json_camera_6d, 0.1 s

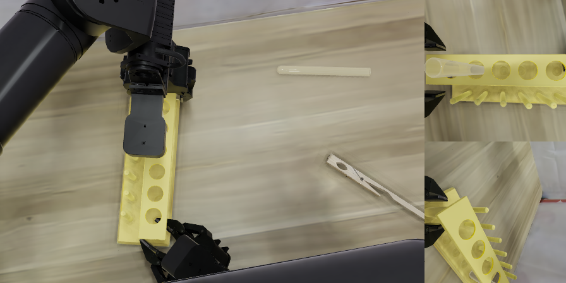R -81 140 896, -66 -36 66, 60 -78 17, 29. L -74 -74 892, 0 22 98, -100 -6 1, 53. Camera 941, 0 -21 -98
{"right": {"position": [-0.081, 0.140, 0.896], "rotation": [-0.449, -0.509, -0.735, 0.601, -0.780, 0.173], "gripper": 0.029}, "left": {"position": [-0.074, -0.074, 0.892], "rotation": [-0.065, 0.974, -0.219, -0.998, -0.065, 0.010], "gripper": 0.053}}

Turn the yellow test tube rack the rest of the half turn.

{"right": {"position": [-0.083, 0.139, 0.895], "rotation": [-0.449, -0.501, -0.740, 0.595, -0.785, 0.171], "gripper": 0.009}, "left": {"position": [-0.073, -0.075, 0.893], "rotation": [-0.058, 0.975, -0.215, -0.998, -0.056, 0.013], "gripper": 0.034}}
